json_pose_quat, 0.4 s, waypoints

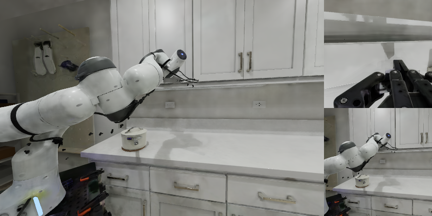R 732 120 565, 35 92 -18, -94 35 0, 0. Camera 153 -599 350, 61 79 -5, 79 -61 -2
{"arm": {"position": [0.732, 0.120, 0.565], "rotation": [0.526, -0.439, 0.632, 0.363], "gripper": 0.000}}

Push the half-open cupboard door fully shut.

{"arm": {"position": [0.740, 0.133, 0.555], "rotation": [0.517, -0.443, 0.639, 0.357]}}
